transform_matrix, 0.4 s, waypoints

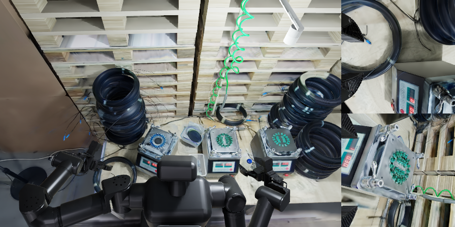R 264 -439 331, 75 31 -58, 37 -93 -2, 105. L 258 419 290, 25 -34 -90, -45 -87 21, 52. Camera -197 29 1518, 57 -1 -82, -1 -100 0
right matrix: 0.540 0.374 0.754 0.264 0.204 -0.927 0.314 -0.439 0.817 -0.016 -0.577 0.331; gripper: 0.105
left matrix: 0.858 -0.449 0.251 0.258 -0.354 -0.870 -0.344 0.419 0.373 0.206 -0.905 0.290; gripper: 0.052

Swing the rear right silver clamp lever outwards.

left matrix: 0.797 -0.563 0.219 0.294 -0.473 -0.807 -0.353 0.385 0.376 0.178 -0.910 0.300; gripper: 0.053
